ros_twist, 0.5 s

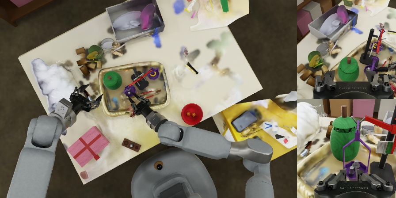R 595 -74 66, 82 23 -53, 27 -96 -1, 20. L 660 39 253, 30 -57 -76, -89 -46 0, 69. Camera 469 -108 1263, 5 -3 -100, -47 -88 0

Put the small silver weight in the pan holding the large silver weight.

right_twist: {linear: {x: -0.048, y: -0.013, z: 0.046}, angular: {x: 0.00, y: 0.00, z: 0.00}}
right_gripper: {position: 0.020}
left_twist: {linear: {x: 0.000, y: 0.000, z: 0.000}, angular: {x: 0.00, y: 0.00, z: 0.00}}
left_gripper: {position: 0.070}
